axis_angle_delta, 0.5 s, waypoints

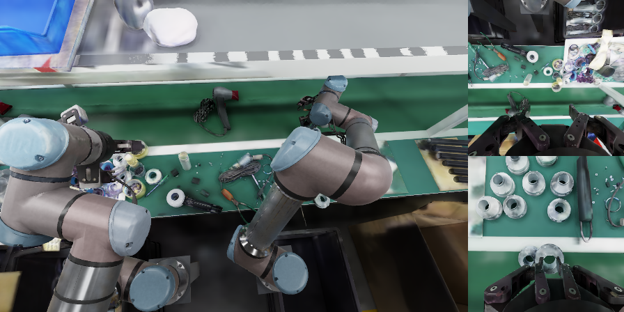R 599 -462 80, -1 -2 -100, 0 100 -2, 32. L 375 271 408, 44 3 -90, 0 100 3, 87. Camera 73 -3 968, 41 -8 -91, -9 -99 5

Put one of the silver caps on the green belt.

right position: 16.2 4.3 -2.3; rotation: 0.89 -0.46 -0.01 1.4; gripper: 0.0
left gripper: 8.8
